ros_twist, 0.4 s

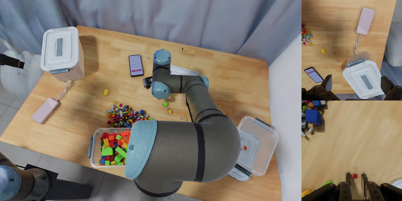R 597 -89 27, 0 0 -100, 88 47 0, 21. L 375 413 399, 44 1 -90, -1 100 1, 88. Camera 100 -175 897, 46 13 -88, 27 -96 0

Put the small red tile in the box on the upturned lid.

right_twist: {linear: {x: 0.001, y: 0.000, z: -0.022}, angular: {x: 0.00, y: 0.00, z: -0.01}}
right_gripper: {position: 0.022}
left_twist: {linear: {x: 0.000, y: 0.000, z: 0.000}, angular: {x: 0.00, y: 0.00, z: 0.00}}
left_gripper: {position: 0.088}
